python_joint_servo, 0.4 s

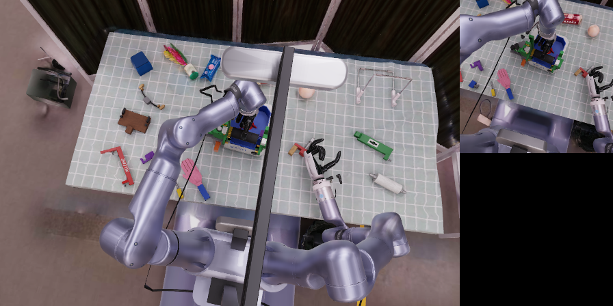R joints 24 -102 -2 -69 -85 77 -128, 405 -286 101, 70 -67 -24, 61 74 -28, 69, tips -34 84 126, -48 139 140, -41 79 80, -55 82 68, -71 77 58. L joints -105 -94 -24 -36 71 -64 -31, 394 18 138, -72 -14 -68, 70 -10 -71, 35, tips 10 99 124, 30 124 149, 33 77 94, 46 80 80, 63 78 73. Camera 20 15 1177, 28 4 -96, 14 -99 0
right.servo_j([0.423, -1.779, -0.032, -1.204, -1.483, 1.337, -2.236])
right.gripper.move(0.069)
right.move_thumb(-0.034, 0.084, 0.126)
right.move_index(-0.048, 0.139, 0.140)
right.move_middle(-0.041, 0.079, 0.080)
right.move_ring(-0.055, 0.082, 0.068)
right.move_little(-0.071, 0.077, 0.058)
left.servo_j([-1.839, -1.636, -0.427, -0.630, 1.238, -1.123, -0.542])
left.gripper.move(0.035)
left.move_thumb(0.010, 0.099, 0.124)
left.move_index(0.030, 0.124, 0.149)
left.move_middle(0.033, 0.077, 0.094)
left.move_ring(0.046, 0.080, 0.080)
left.move_little(0.063, 0.078, 0.073)

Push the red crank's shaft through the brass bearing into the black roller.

right.servo_j([0.438, -1.813, -0.023, -1.222, -1.476, 1.318, -2.138])
right.gripper.move(0.076)
right.move_index(-0.048, 0.138, 0.140)
left.gripper.move(0.014)
left.move_thumb(0.010, 0.099, 0.125)
left.move_index(0.030, 0.123, 0.149)
